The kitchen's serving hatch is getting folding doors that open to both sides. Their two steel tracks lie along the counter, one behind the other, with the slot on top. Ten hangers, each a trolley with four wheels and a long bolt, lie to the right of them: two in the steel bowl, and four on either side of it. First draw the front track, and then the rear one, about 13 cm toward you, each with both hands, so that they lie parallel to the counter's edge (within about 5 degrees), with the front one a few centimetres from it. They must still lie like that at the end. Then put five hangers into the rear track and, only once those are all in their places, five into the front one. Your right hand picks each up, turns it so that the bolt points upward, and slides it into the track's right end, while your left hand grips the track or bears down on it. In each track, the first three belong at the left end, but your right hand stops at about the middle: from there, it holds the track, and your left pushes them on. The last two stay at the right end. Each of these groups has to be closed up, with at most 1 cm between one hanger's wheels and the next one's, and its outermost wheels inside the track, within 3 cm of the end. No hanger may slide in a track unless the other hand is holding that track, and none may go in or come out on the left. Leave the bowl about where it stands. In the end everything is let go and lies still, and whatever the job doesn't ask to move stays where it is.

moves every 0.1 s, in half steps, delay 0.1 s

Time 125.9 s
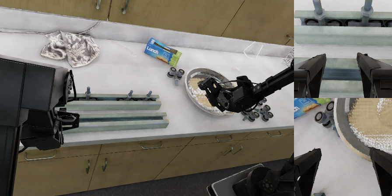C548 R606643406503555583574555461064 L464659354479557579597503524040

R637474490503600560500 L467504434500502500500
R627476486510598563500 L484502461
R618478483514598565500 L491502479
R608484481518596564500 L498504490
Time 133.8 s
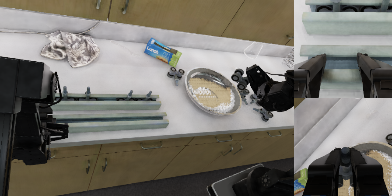C548 R635607401534522591582541460011 L459668352479553582597503523040

R335566474486414446490 L506528481491498496500
R344590462483418458490 L507528483491500496500
R354600456484422467490 L507528483491500496500
R373616446480432476490 L508528482491500496500
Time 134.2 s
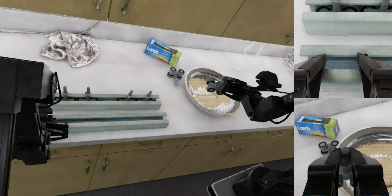C548 R608619396493527596599509505011 L459668352479553582597503523040

R385626443478438484490 L506528481490500498500
R406628445478450491490 L506528481490500498500
R425622451480462496490 L508528482491500496500
R450598470487476499490 L508528482491500496500
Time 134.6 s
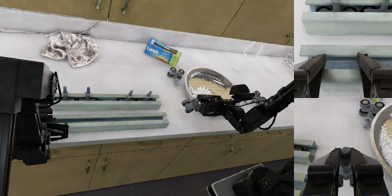C548 R590640387465542584592501538011 L459668352479552582597503523040

R465580481493486501490 L508528482491500496500
R478558491498494504490 L506528481491498496500
R481546494 L505526483491498496500
R486528496 L507526483491500496500
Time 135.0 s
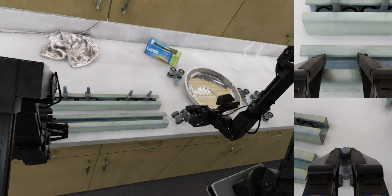C548 R585654383459546579589503545011 L459668352479552583597503523040

R488518497 L508530482491500496500
R493508497 L506530481491500496500
R495504496 L506528481491498496500
R493502495 L506528481491498496500
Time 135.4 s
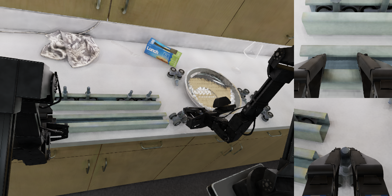C548 R584657384459545579589503545011 L459668352479552583597503523040

R494500498 L508528482490500498500
R495502496 L508528482491500496500
R493502495 L506528481491500496500
R494502498 L505528483490500498500
R496500498 L505526483491498496500
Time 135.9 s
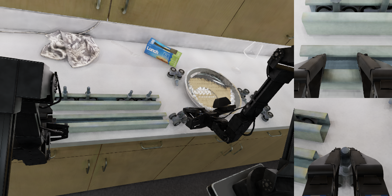C548 R584657383458545579589503545011 L459668352479552583597503523040

L505528483491498496500
L506528481491498496500
L506528481491498496500
R490500498 L508528482491500496500
R482500497 L506528481489500495500
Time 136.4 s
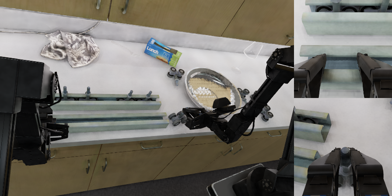C548 R584657383458545579589503545011 L459668352479552583597503523040

R468500493 L506528481488500497500
R467502490 L505528483491498496500
R474500495 L506530481491498496500
R482502497 L506528481491498496500
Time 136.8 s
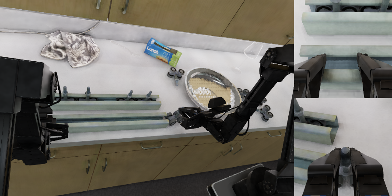C548 R579657383458544579589503546011 L458668352479552583597503523040

R486502507 L508528482491500496500
R483502515499502502490 L506530481488500497500
R483504515500504500490 L508528482491500496500
R482502512500506500490 L506528481491500496500
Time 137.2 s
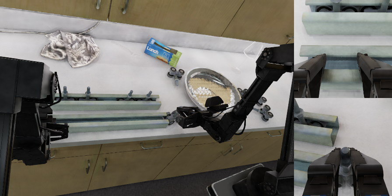C548 R577658384459545580590503544011 L458668352479552583597503523040

R479502504500514500490 L506528481491498496500
R477502497499520502490 L506528481490498498500
R472502490502526501490 L508528482490500498500
R472500490502530501490 L506528481488500497500
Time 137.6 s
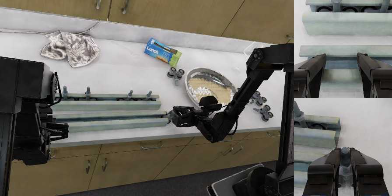C548 R574658384466545583593503536011 L458668352479552583597503523040

R472498490502528501490 L508526482490500498500
R474500494500522500490 L509530480488500497500
R482500497500514500490 L508530482488500497500
R484498497500508500490 L506528481490500498500
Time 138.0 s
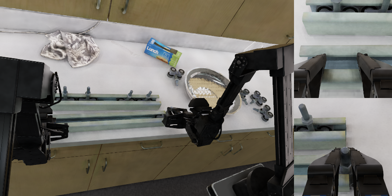C548 R567659382477545586597503525011 L458668352479552583597503523040

R487498495499496502490 L508528482490500498500
R485498494499484502490 L506528481490500498500
R484498487499490502490 L506528481490500498500
R485498483500502500490 L506528481490500498500
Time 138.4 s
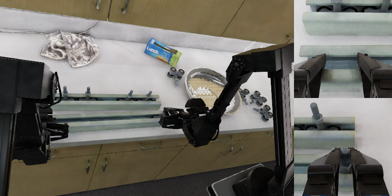C548 R564659381473544586596503528011 L458668352479552582597503523040

R485498479500510500490 L509528480490500498500
R481500477498512499490 L508528482491500496500
R489500485498508499490 L508528482491500496500
R495500491 L505526483491500496500
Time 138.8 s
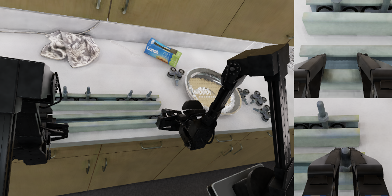C548 R561658378477544587597503524011 L458668352478552582597503523040

L508528482490500498500
L508528482491500496500
L509530480488500497500
L508528482491500496500
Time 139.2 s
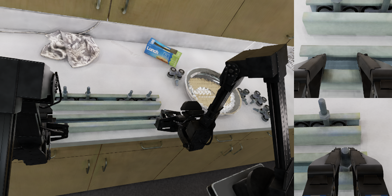C548 R561659377478545587597503524011 L458668352478552582597503523040

L508528482490500498500
L509528480490500498500
L507526483491500496500
L506528481491500496500
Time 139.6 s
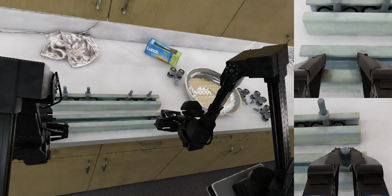C548 R561659377478545587597503523011 L458668352478552582597503523040

L508528482490500498500
L506528481491500496500
L509530480489500495500
L506528481491500496500
L508528482490500498500
L508528482491500496500
L509530480489500495500
R494500500 L508528482491500496500
R487500499501502503490 L506528481491500496500
R466502494 L509530480488500497500
R447500493500500504490 L508528482491500496500
R427502487 L508528482490500498500
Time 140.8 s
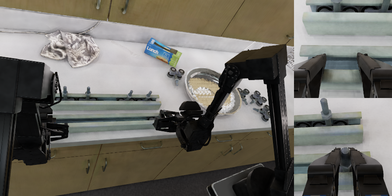C548 R559659376479545587598504522011 L458668352478552582597503523040

R419500487 L508528482491500496500
R412500487 L509528480489500495500
R410500486 L506528481490500498500
R409500485 L508528482490500498500
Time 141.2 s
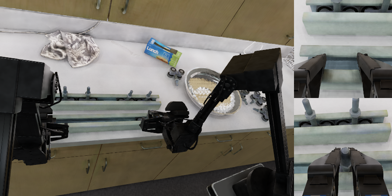C548 R546659373478545587597504522011 L458668352478552582597503523040

R409500485 L508528482491500496500
R409500485 L508528482491500496500
R411500489 L508528482491500496500
R414504488 L508528482490500498500
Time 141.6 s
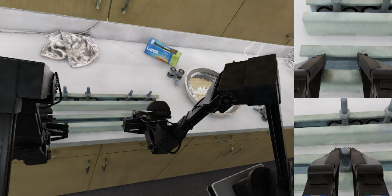C548 R531658370478545587597505523011 L458668352478552582597503523040

R412506487 L508526482491500496500
R415504486 L508528482491500496500
R421504486 L508528482491500496500
R439506491501500498490 L509528480489500495500
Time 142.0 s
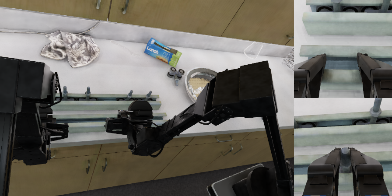C548 R517658366478545587597505522011 L458668352478552583597503523040

R450506494 L509528480489500495500
R468506499 L508528482491500496500
R478506501 L509530480488500497500
R484506502501498498523 L508528482491500496500
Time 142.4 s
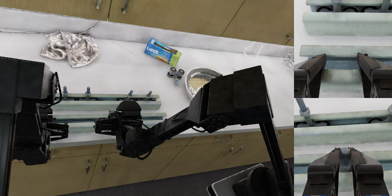C548 R511658365479545587598504521011 L458668352478552583597503523040

R486504503501498498523 L508528482491500496500
R488504502501498498518 L509528480489500495500
R490506502 L506528481491500496500
R490504502 L508528482490500498500
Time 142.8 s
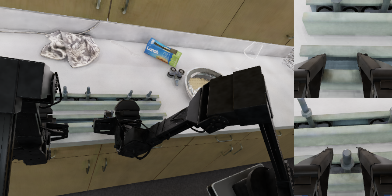C548 R510658365480545587598504521032 L458668352478552583597503523040

R492506503 L508528482491500496500
R496506500 L508528482491500496500
R499508497 L509528480489500495500
R498504495 L508528482491500496500
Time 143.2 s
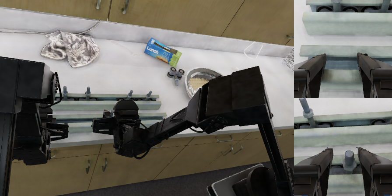C548 R509658365479545587598503521032 L458668352478552583597503523040

R504498480 L508524482488500497500
R511492468 L508518482491500496500
R540490471 L509504480489500495500
R565486486497500501500 L509486480491500496500
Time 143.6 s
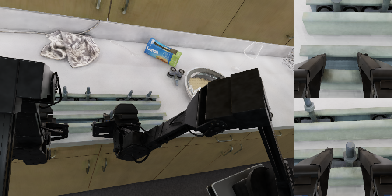C548 R510659362479545587597502523032 L458668352479553582597503523040

R601488517494502500500 L509468473490500498500
R627494543491502496500 L509450478
R649502559490504493500 L526446479
R654504561490504493500 L544452477
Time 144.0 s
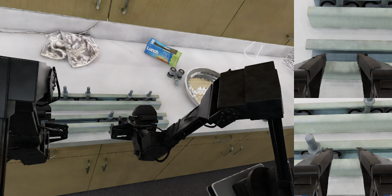C548 R526659364479549585597502523032 L459664348478558579597503524040

R644508550489502495500 L584468492
R633508545489502495500 L611480510
R597518528491500496500 L634488526
R567526515494500498500 L641490536
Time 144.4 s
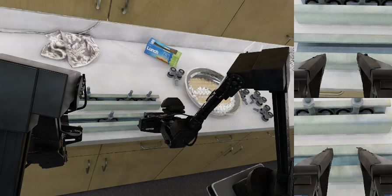C548 R549662373481555581598500522032 L472660346478558578597504524040

R533536499 L646494544
R522546490 L645500542
R517546490 L640502538
R513540495 L633502534
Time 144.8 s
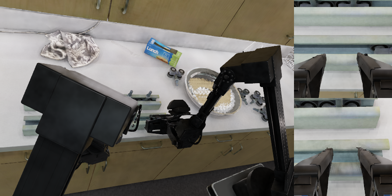C548 R554668374481556580597500523032 L495660352478557579597505523040

R510526496 L599502527
R515524491496504498500 L572500520
R518522488493504497500 L539498514
R517522485493504497500 L521496511
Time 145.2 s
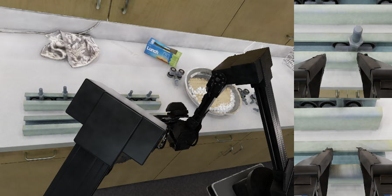C548 R554669376480553582597500524032 L510661355478558579597505524040

R517524485491504496500 L514496508
R517522485491504496500 L514494508
R519522486491504496500 L515496506
R517524485491502496500 L513496505
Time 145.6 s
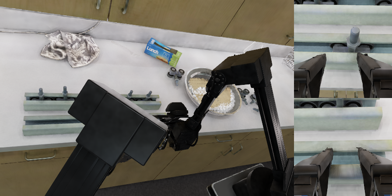C548 R554669376480553582597500523032 L511661355478558579597504524040

R517522485493502497500 L509496504
R520524484491502496500 L504498502
R519524486491502496500
R519524486491504496500
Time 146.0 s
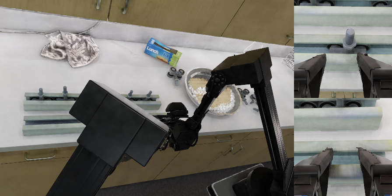C548 R554669376480553582597500523033 L512660356478557579597504524040

R517524485491502496500
R517524485491502496500 L502498501
R519522486491504496500
R517522485491502496500
R517522485491502496500 L500502506
R517522485491502496500 L502504516
R517524485491502496500 L498512530
R517522485491502496500 L494516541
R517522485491502496500 L481516540
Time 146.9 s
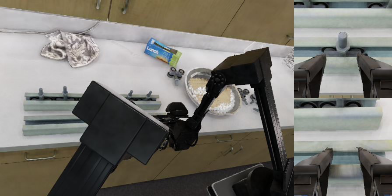C548 R554669376480553582597500523033 L514661359480557580597504522040

R518524484491502496500 L474514535
R517524485491502496500 L463510517
R517522485491502496500 L453508504
R517522485491502496500 L434504492
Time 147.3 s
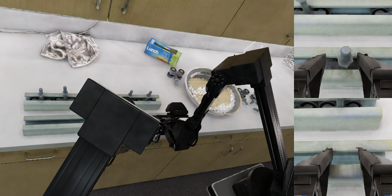C548 R554669376480553582597500523033 L511663364480557580597504522040

R517522485491502496500 L418504483
R517524485491502496500 L403500478
R517522485491502496500 L397494481
R517522485491502496500 L396490480
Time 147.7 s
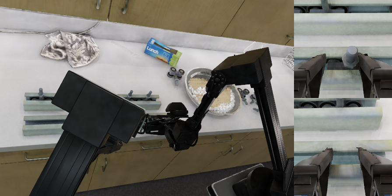C548 R554669376480553582597500523033 L500665361480557579598504521040

R517522485491502496500 L398492479
R517524485491502496500 L399492477
R517522485491502496500 L399492477
R517522485491502496500 L402492476
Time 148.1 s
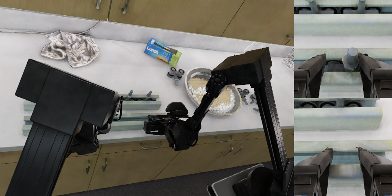C548 R554669376480553582597500523033 L485665358480557579598504521040

R517522485491502496500 L401490478
R517524485491502496500 L402492476
R517524485491502496500 L402492474
R517522485491502496500 L407492474
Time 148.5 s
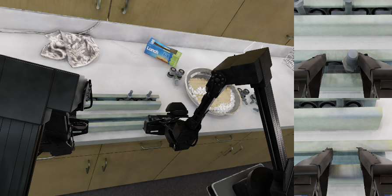C548 R554669376480553582597500523033 L471665355481557580598504521040

R517522485491502496500 L415494475
R517522485491502496500 L431492479
R517522485491502496500 L443492480
R517524485491502496500 L459492483
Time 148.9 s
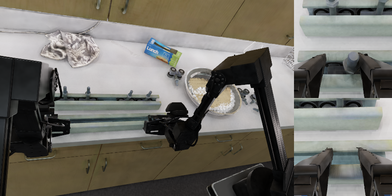C548 R554669376480553582597500523033 L459665353480557580598504521040

R517522485491502496500 L471492488
R517524485491502496500 L479494487
R517522485491502496500 L485492489
R517516485491502496500 L496490483
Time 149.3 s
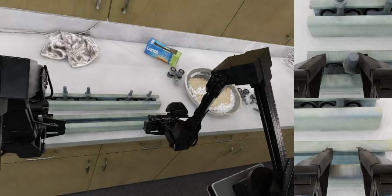C548 R554669376480553582597500523033 L456665352481557580598504521040

R517510485491502496500 L507486479
R516488487493502497500 L517482466
R517470485493502497500 L523476455
R514448497497494492500 L516474457
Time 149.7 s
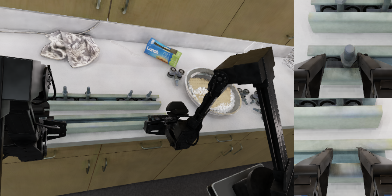C548 R554668375480555581597500523033 L458663349480557579597503522040

R509434515502484490500 L509476458
R516424550511460474500 L502484470
R524418582521440461500 L498490480
R545414604533430447532 L498494488
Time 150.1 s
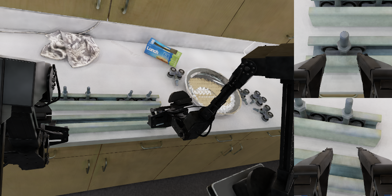C548 R553657380471555579590488541033 L460661344480557580597504522040

R559412612544426438532 L497494492
R574410612552428433520 L498496490
R589412607556432428500 L497494492
R613422598555440421500 L499496493
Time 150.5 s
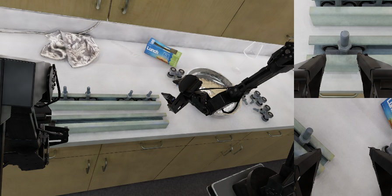C548 R564643398456548576550443565064 L460660344480557580597504522040

R629430589555446417500 L498498495
R645440579549452414500
R655450570545458413500
R666462559538462414500
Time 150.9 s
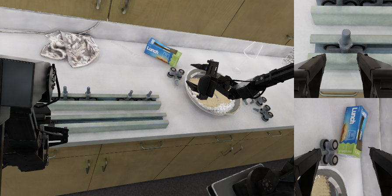C548 R586633414454547575489413548064 L460660343479557579597503523040

R668468549534466414500
R675478537527470416500
R678486530522474418500
R679500519514476421500
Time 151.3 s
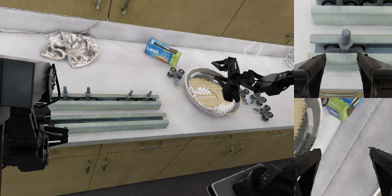C548 R615628423463553576436426521064 L460660343479557579597503523040

R682514512508478425500
R679530502504480430500
R679536497500482433500
R671554490495484439500
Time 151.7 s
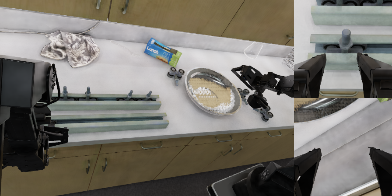C548 R645630425478562575408462505064 L460660343479557579597503523040

R667564486492484442500
R655584478489486450500
R645596475486488457500
R618602474485490468500
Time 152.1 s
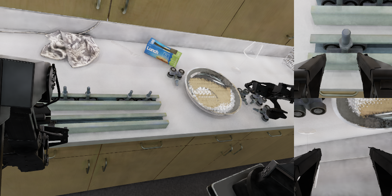C548 R671643423493571570400495494064 L460660343479557579597503523040

R597598476487492475500
R559568484491496485500
R537538490497498492500
R520510498
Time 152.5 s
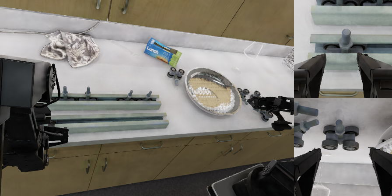C548 R685659419498577564401507488064 L460660343479557579597503523040

R513502499
R513496499
R513494499
R513494499
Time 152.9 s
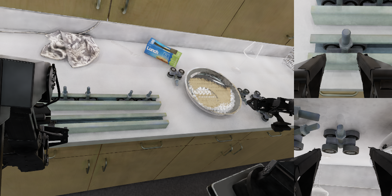C548 R685660419498577564401508487064 L460660343479557579597503523040

R512496498
R511494500
R507496499
R504496502
R504496502
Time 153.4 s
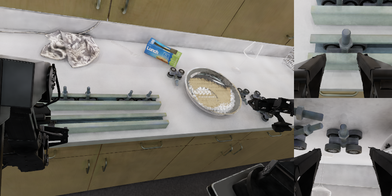C548 R686660419499577564401508488064 L460660343479557579597503523040

hold
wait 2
R503508508500500500465
R502520516502502501465
R500542526502502501478
